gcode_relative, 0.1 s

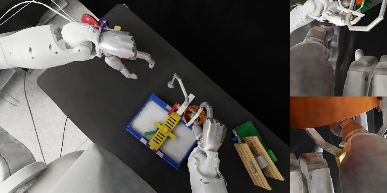R 505 -35 157, 46 78 -43, -83 20 -53, 23, tips -41 -83 194, -37 -111 193, -19 -80 96, 0 -82 92, 20 -87 81. L 427 197 312, 6 -67 -74, 92 -26 31, 51, tips -48 71 199, -46 131 200, -17 78 100, 1 80 93, 21 83 84. Camera 261 25 998, 15 14 -98, 68 -73 0

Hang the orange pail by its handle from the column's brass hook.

T1 G91 G1 X0.7 Y-5.0 Z0.6 A0.0 B0.0 C0.0 S26.3
T2 G91 G1 X0.0 Y0.0 Z0.0 A0.0 B0.0 C0.0 S52.2
